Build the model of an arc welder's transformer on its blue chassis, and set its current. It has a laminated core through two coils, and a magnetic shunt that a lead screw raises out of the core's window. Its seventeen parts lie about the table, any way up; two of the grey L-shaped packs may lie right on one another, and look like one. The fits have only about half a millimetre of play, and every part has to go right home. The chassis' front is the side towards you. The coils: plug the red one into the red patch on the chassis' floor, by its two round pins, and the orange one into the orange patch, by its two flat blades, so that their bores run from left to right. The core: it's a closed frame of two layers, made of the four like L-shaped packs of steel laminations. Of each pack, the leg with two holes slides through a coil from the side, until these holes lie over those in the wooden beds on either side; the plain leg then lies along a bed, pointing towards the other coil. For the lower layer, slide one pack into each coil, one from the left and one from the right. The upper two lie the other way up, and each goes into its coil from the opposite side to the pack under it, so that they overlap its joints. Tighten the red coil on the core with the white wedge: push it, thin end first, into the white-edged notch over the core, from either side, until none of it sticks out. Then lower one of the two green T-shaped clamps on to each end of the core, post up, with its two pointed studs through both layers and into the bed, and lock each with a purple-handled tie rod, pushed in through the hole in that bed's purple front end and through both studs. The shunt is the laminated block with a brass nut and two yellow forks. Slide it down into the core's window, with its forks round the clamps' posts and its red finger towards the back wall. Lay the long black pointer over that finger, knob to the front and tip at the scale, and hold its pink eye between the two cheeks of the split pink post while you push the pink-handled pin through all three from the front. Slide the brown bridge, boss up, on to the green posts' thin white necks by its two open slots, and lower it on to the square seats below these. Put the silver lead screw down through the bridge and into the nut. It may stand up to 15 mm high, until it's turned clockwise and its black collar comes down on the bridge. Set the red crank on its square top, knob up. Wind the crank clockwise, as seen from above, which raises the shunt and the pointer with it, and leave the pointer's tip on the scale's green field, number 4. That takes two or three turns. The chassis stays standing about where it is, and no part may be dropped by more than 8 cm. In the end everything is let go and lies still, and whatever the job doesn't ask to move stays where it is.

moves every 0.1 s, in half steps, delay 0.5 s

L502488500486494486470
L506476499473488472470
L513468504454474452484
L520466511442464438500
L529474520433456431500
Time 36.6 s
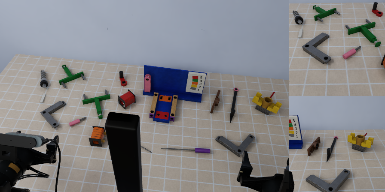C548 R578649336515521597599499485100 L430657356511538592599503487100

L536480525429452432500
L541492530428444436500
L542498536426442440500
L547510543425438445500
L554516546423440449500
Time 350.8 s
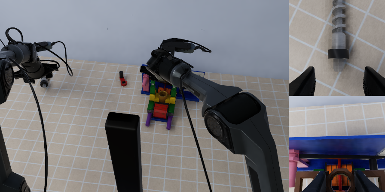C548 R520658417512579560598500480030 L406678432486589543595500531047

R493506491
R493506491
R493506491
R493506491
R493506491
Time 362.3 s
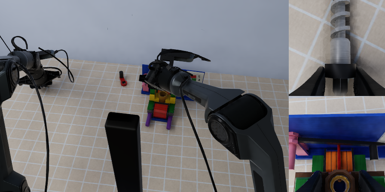C548 R518661411511577562598500482039 L404690435487590541595500530027

R569386461500498502500 L628406517505600562490
R609388457498498502500 L627408513508598564490
R642404450 L630408504510596565490
R651418443498498502500 L631408498512596565490
R647432431 L632408490514594567490
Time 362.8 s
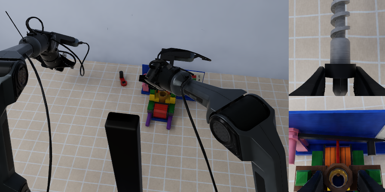C548 R519659409511578561598500482037 L423670441488587548595525479027

R640438424507496503500 L631408484514592569490
R631448415512496502500 L630408476517590570490
R626456410516496502500 L631410470519588570490
R618470401520498499500 L629410460523586571490
R614480396524500498500 L629410454525586573490
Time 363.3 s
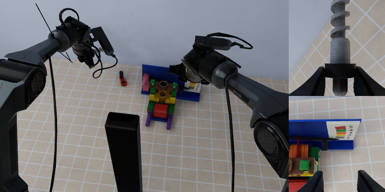C548 R543643399511582557598499482037 L450656442490581558541556428027

R598492398525502494500 L625412445528584575490
R583498404527504492500 L624414439530582574490
R558502428525504490500 L621420431532580576490
R541504449521504491500 L618424427534578576490
R523492476517502493500 L608444423535574574490
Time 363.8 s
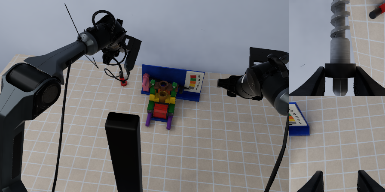C548 R571639379510580559598502481037 L479643437495572569462563432027

R511482492513500494500 L599460422537570571490
R504476501514500496500 L571494437531556558490
R503474504512500496500 L549520450523544543490
R502476502512500496500 L526530472514526524490
R500476502510500497500 L512528488510514511490
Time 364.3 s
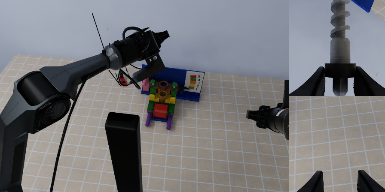C548 R585645362514574565598501478037 L506632423506560580407533482027

R500480502508500497500 L508508497508506501490
R500488502 L508494499506504497490
R500492502 L508488499506504497490
R500494502 L508488497504504497490
L508488497504504497490
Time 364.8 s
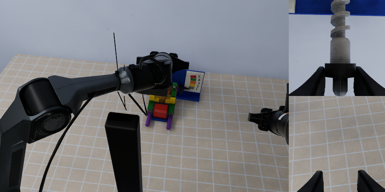C548 R586644361515573567598501478037 L517636412513553584401500516027

L508488497
L506488497
L504490497
L502492500
L502494500
